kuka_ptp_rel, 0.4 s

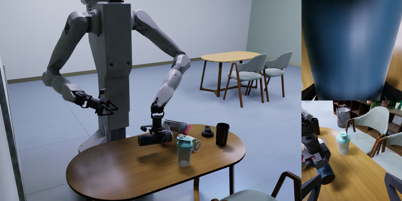R joints 22 -27 1 112 -10 -7 42, 447 -171 332, 60 75 -28, 79 -61 7, 86. L joints 39 36 -85 -83 -9 41 42, 471 97 89, 10 -6 -99, -99 9 -11, 66. Torso joints -197. Base. Head 0 64. Camera 1843 -678 932, -83 44 -34, 47 88 0

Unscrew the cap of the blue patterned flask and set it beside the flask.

R: PTP_REL {A1 0.04, A2 -0.23, A3 1.15, A4 1.28, A5 0.90, A6 -0.63, A7 -0.16}
R: GRIP(87.9)
L: PTP_REL {A1 -1.01, A2 4.34, A3 1.65, A4 -7.79, A5 -0.60, A6 -2.11, A7 -4.81}
L: GRIP(25.1)
